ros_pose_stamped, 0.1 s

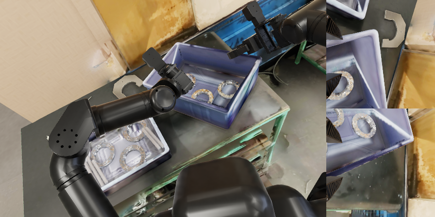R 646 -232 178, 54 46 -71, 49 -85 -18, 55. L 585 72 195, 64 24 -73, 48 -87 13, 55. Camera -3 -1 875, 56 12 -82, -16 -95 -25
right_pose: {position: {x: 0.6460, y: -0.2321, z: 0.1779}, orientation: {x: -0.902, y: -0.206, z: -0.337, w: 0.175}}
right_gripper: {position: 0.0551}
left_pose: {position: {x: 0.5846, y: 0.0720, z: 0.1952}, orientation: {x: -0.894, y: -0.257, z: -0.366, w: 0.030}}
left_gripper: {position: 0.0548}

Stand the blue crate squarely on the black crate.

right_pose: {position: {x: 0.6313, y: -0.2302, z: 0.1829}, orientation: {x: -0.912, y: -0.156, z: -0.343, w: 0.163}}
right_gripper: {position: 0.0563}
left_pose: {position: {x: 0.5963, y: 0.0770, z: 0.1980}, orientation: {x: -0.903, y: -0.211, z: -0.374, w: 0.008}}
left_gripper: {position: 0.0560}
